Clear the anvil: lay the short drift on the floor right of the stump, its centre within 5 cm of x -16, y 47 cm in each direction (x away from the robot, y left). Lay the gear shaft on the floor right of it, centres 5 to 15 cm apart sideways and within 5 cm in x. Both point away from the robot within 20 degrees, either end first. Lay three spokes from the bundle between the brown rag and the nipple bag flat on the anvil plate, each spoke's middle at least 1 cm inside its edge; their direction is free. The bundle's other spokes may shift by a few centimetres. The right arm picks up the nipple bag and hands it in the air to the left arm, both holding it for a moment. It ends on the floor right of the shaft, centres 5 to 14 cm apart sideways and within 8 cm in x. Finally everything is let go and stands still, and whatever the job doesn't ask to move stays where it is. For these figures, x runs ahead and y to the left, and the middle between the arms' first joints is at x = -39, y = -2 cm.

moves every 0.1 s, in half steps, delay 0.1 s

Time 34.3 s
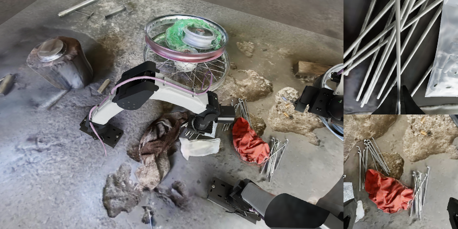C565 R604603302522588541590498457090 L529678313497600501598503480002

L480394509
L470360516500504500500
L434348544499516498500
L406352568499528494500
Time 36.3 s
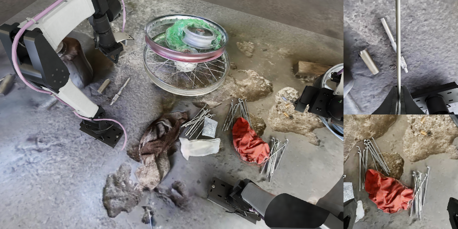C565 R604603302522588541590498457090 L437629375499600500569501427002

L347460544506526499500
L345472545504524500500
L345480540505524502500
L342482539507522501500
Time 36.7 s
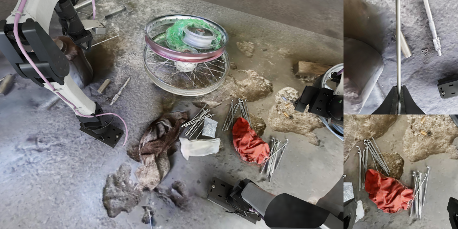C565 R604603302522588541590498457090 L410623384498600504567504426002

L341484536512522503500
L340488534514520502500
L339494532517518503500
L338494535519518504500
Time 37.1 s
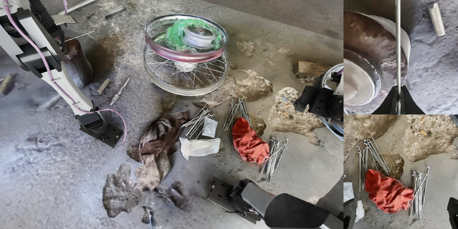C565 R604603302522588541590498457090 L381622389496600506565508424002

L348498537521518504500
L355498538521516504500
L396516531518516501500
L430532525514514498500
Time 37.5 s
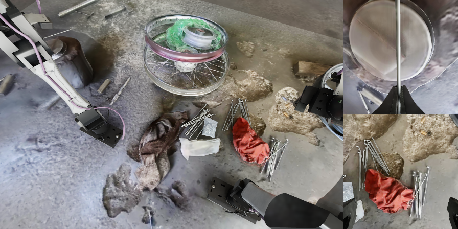C565 R604603302522588541590498457090 L354623394491599513563515424002

L473538514510512493500
L491538515508510492500
L499538512508506492500
L498536510505504491500
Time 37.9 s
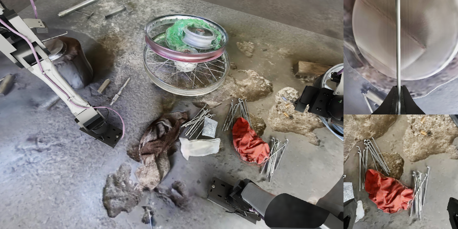C565 R604603302522588541590498457090 L348629394493599513560515422002

L500534509506504493500
L498528510508504494500
L501530506508502494500
L500524509509502496500
